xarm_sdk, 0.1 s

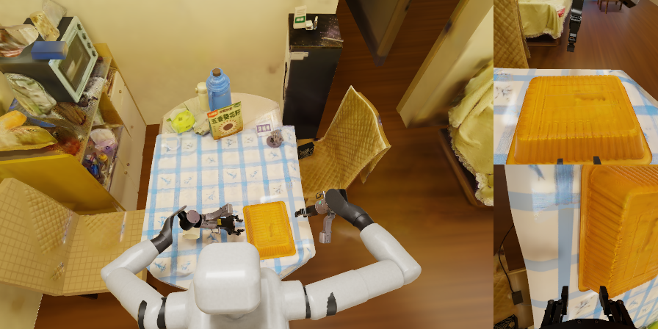R 396 -302 107, 15 44 -89, -7 90 43, 40. L 374 -17 91, 6 -81 -59, -100 -7 1, 40. Camera -94 -47 1373, 53 -2 -85, -7 -100 -3
right.set_servo_cartesian([396.3, -301.5, 106.9, 153.9, 9.6, 179.7])
right.set_gripper_position(487)
left.set_servo_cartesian([374.2, -17.4, 90.7, 179.4, -53.9, -85.2])
left.set_gripper_position(484)

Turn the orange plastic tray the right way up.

right.set_servo_cartesian([395.9, -301.1, 98.8, 153.8, 9.6, 179.6])
right.set_gripper_position(501)
left.set_servo_cartesian([373.9, -17.4, 83.4, 179.5, -53.9, -85.4])
left.set_gripper_position(485)
